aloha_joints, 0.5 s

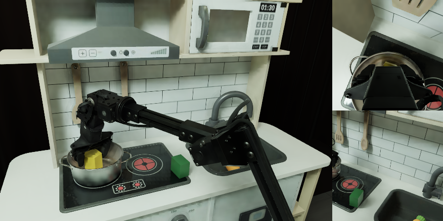R joints 30 32 -34 -3 73 12, 412 232 39, 30 10 -95, 33 -94 0, 46. Camera -102 290 358, 84 -40 -38, -42 -91 4
[0.531, 0.565, -0.587, -0.059, 1.279, 0.204, 0.92]

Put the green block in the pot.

[0.521, 0.542, -0.700, -0.049, 1.427, 0.190, 0.91]
